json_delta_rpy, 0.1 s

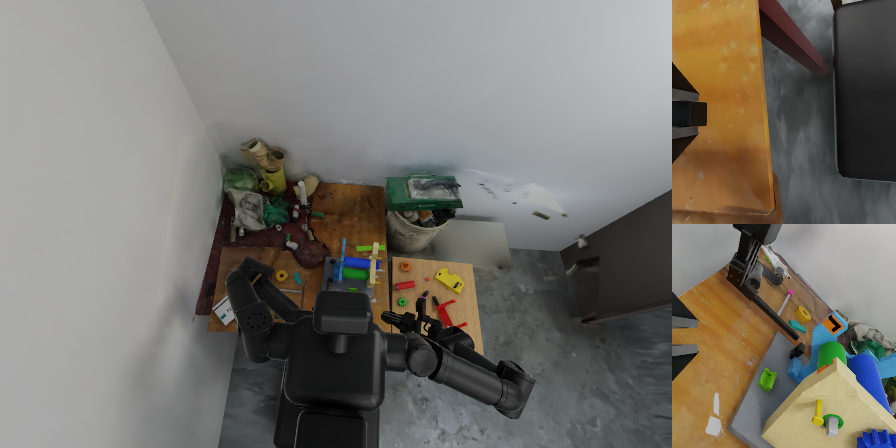R 177 -202 123, 29 87 -39, 67 -48 -58, 12. L 152 68 72, 27 1 -96, 3 100 2, 18. Camera -85 14 1424, 47 2 -88, 9 -100 2

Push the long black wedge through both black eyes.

{"left": {"position": {"x": 0.5, "y": -2.0, "z": -1.6}, "grip": 0.01}}
